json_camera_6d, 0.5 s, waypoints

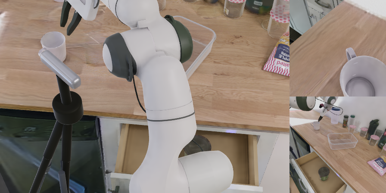R -259 -229 1603, -40 78 49, -56 -63 54, 41. Camera 1235, 0 -63 -78
{"arm": {"position": [-0.259, -0.229, 1.603], "rotation": [-0.728, 0.059, -0.683, -0.559, -0.627, 0.542], "gripper": 0.041}}

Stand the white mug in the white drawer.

{"arm": {"position": [-0.281, -0.168, 1.616], "rotation": [-0.727, 0.074, -0.682, -0.557, -0.644, 0.524], "gripper": 0.041}}
